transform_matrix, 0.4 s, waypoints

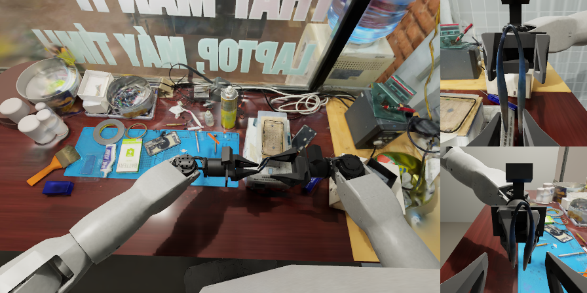R 378 -158 229, 24 97 -1, 97 -24 0, 53. L 395 -110 202, -24 -97 0, -97 24 0, 20. Base. Head -12 62. Camera 170 47 818, 46 -10 -88, -21 -98 0
right matrix: 0.005 0.971 0.238 0.378 0.012 -0.238 0.971 -0.158 1.000 -0.002 -0.013 0.229; gripper: 0.053
left matrix: -0.003 -0.972 -0.236 0.395 0.000 0.236 -0.972 -0.110 1.000 -0.003 0.000 0.202; gripper: 0.020
base: 0.000 0.000 0.000
head: -0.214 1.081

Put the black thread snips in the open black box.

right matrix: 0.004 0.972 0.236 0.381 0.010 -0.236 0.972 -0.145 1.000 -0.001 -0.011 0.230; gripper: 0.054
left matrix: -0.001 -0.971 -0.239 0.393 0.002 0.239 -0.971 -0.111 1.000 -0.001 0.002 0.202; gripper: 0.000
